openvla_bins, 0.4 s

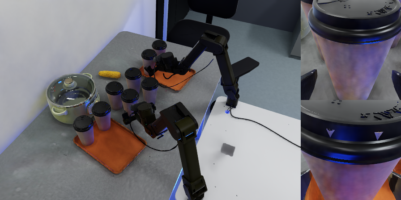R 0 -210 1663, -70 -20 69, 66 -54 52, 87. L -82 45 1395, -44 -35 83, 88 -35 32, 88. Camera 1111, 0 -70 -72

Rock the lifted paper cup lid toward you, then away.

158 135 92 129 120 119 255 118 124 151 128 128 128 255
